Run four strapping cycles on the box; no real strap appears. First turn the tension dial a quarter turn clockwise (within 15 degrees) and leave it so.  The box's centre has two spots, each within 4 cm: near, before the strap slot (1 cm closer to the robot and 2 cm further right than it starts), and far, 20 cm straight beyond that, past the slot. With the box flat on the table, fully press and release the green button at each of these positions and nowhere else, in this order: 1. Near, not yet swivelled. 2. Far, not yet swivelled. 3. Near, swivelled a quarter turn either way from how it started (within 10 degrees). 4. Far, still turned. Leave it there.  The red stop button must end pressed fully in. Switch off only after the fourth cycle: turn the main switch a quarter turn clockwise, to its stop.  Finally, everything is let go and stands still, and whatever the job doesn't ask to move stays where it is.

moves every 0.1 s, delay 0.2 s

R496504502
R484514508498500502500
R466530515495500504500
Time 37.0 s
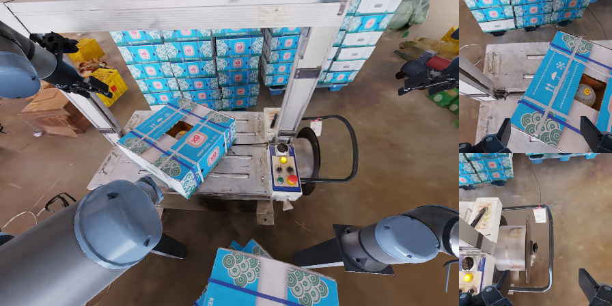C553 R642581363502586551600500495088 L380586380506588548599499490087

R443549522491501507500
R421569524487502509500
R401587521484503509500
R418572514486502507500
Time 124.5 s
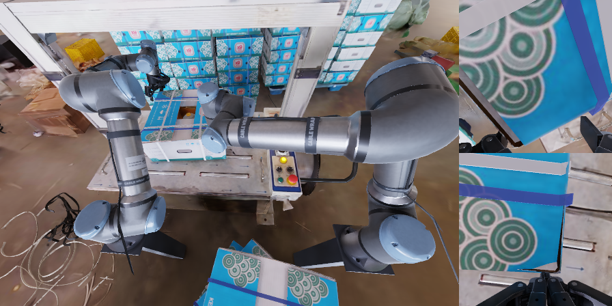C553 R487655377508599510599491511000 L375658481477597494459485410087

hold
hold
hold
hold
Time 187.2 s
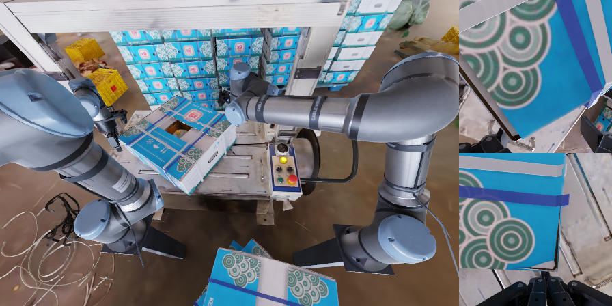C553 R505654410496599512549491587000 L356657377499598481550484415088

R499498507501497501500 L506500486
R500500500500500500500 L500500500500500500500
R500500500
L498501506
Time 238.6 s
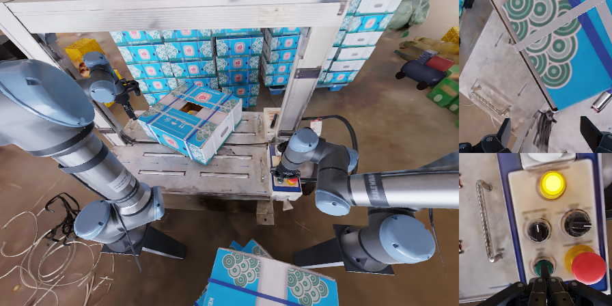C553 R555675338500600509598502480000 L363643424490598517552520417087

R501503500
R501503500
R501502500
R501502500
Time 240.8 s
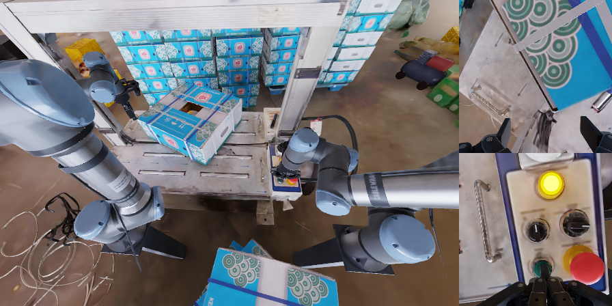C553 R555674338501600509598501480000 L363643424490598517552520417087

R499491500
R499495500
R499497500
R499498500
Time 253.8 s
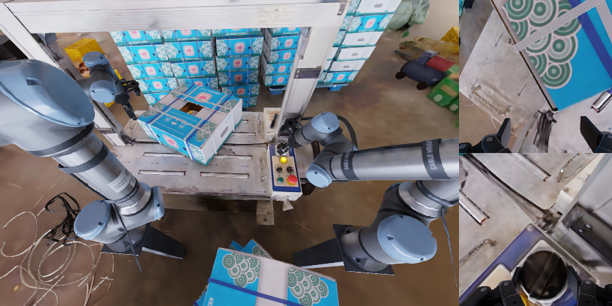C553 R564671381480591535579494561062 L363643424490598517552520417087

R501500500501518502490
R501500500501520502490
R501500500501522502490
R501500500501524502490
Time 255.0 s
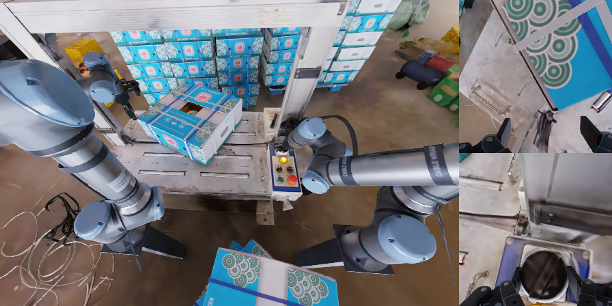C553 R564671381498591542600499506062 L363643424490598517552520417087

R501500500500531502490
R501500500500531502490
R501500500500531503490
R501500499501531503490
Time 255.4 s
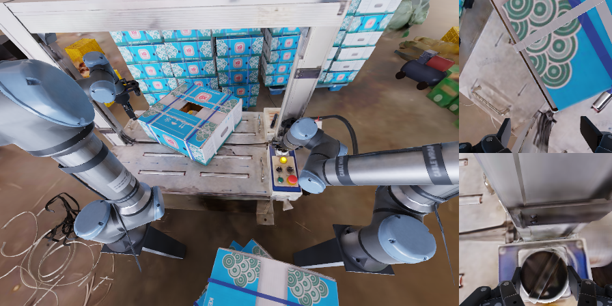C553 R564671381506591542599501484063 L363643424490598517552520417087

R501500499501531503490
R501500499501531503490
R501500499501531503490
R501500499500531503490
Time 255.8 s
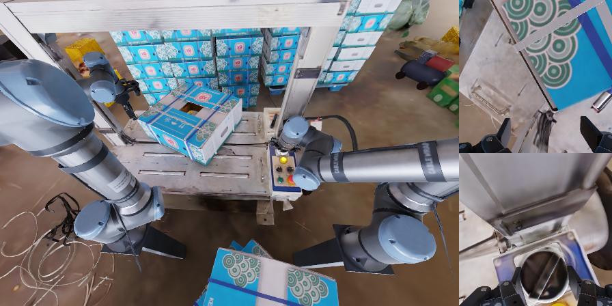C553 R565671381515591539591503459063 L363643424490598517552520417087

R501500499500531503490
R501500499500525502490
R501500499500519501490
R501500499500516501490
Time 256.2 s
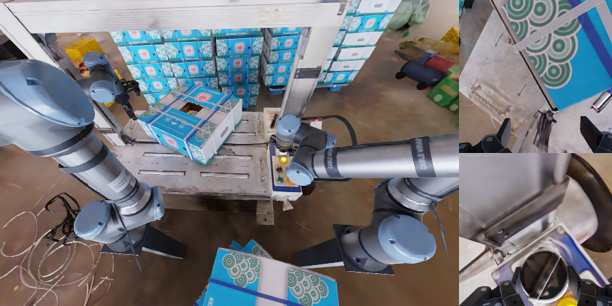C553 R565671381522591535577506437062 L363643424490598517552520417087

R500500499500514501490
R500500500500511501490
R500500500500507501490
R500500500500504500490
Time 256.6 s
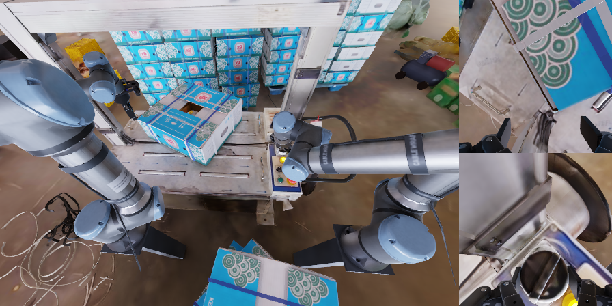C553 R565671380526591531566506425063 L363643424490598517552520417087

hold
hold
R500500500500501500514
R500500500500501500511
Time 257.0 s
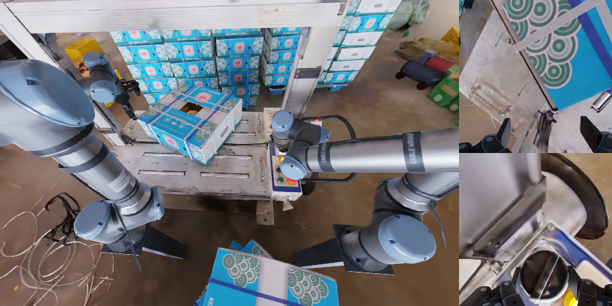C553 R565671380527591530564506423062 L363643424490598517552520417087

R500500500500500500511
R500500500500500500511
R501500500500500500509
hold
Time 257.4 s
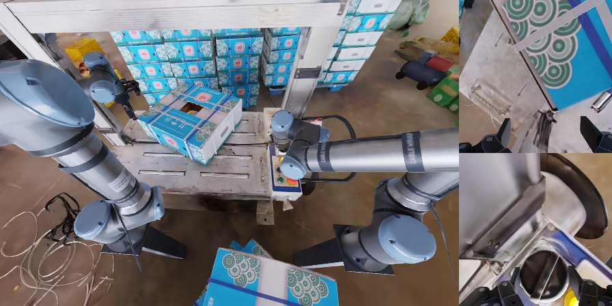C553 R565671380527591530563506423069 L363643424490598517552520417087

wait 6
R498495498500499500500
R496489496500497500500
R494484494500496500500
R493481492500495500500
R494484494500496500500
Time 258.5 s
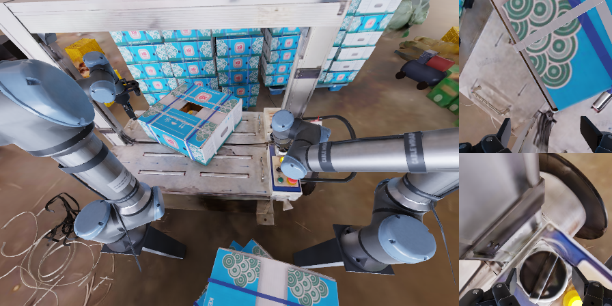C553 R565670380527591530564506423074 L363643424490598517552520417087

R494483494500496500500
R493482494500496500500
R493480493500496499500
R492478492500495499500
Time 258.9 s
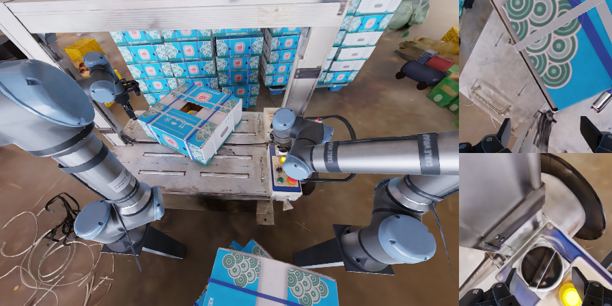C553 R564666378526591531567506426074 L363643424490598517552520417087

R494483494500496499500
R495488496
R497493497
R498496499
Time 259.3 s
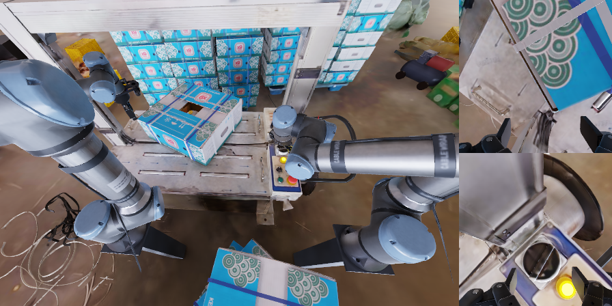C553 R562661377526591532569506428074 L363643424490598517552520417087

R498498499
R498498500
hold
hold
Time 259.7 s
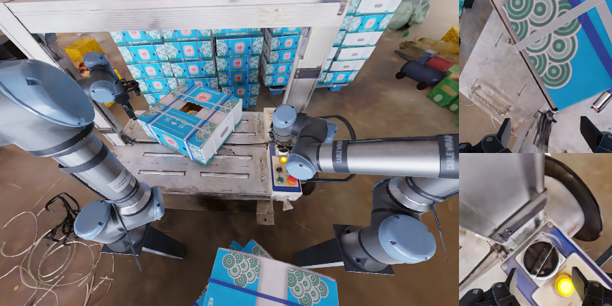C553 R562661376526591532570506429074 L363643424490598517552520417087

hold
hold
hold
hold
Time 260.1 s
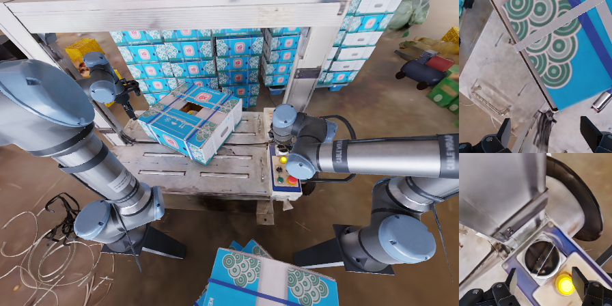C553 R561660376525591532570506429074 L363643424490598517552520417087

hold
hold
hold
hold
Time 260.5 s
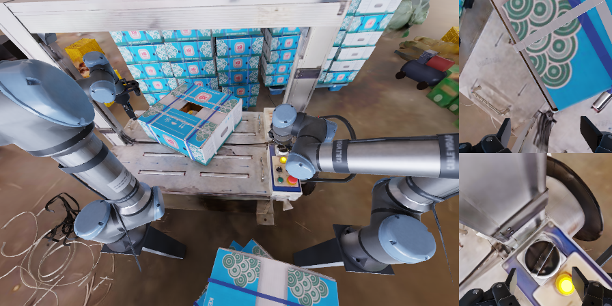C553 R561660376525591532570506429074 L363643424490598517552520417087

hold
hold
hold
hold
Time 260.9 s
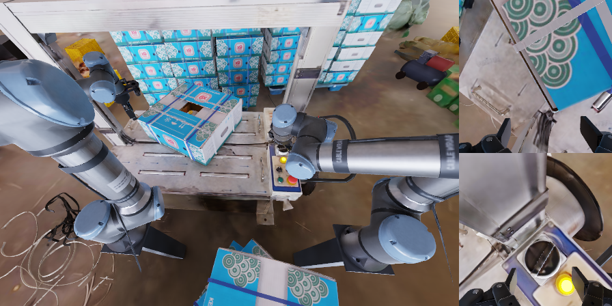C553 R561660376525591532570506429074 L363643424490598517552520417087

hold
hold
hold
hold
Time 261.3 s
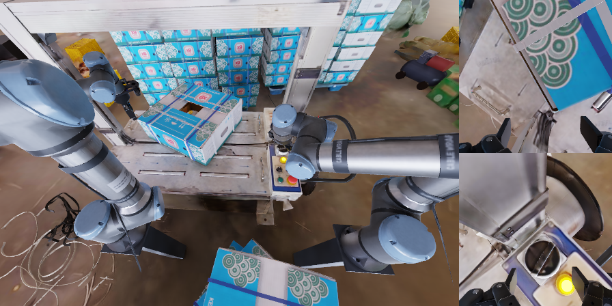C553 R561660376525591532570506429074 L363643424490598517552520417087

done
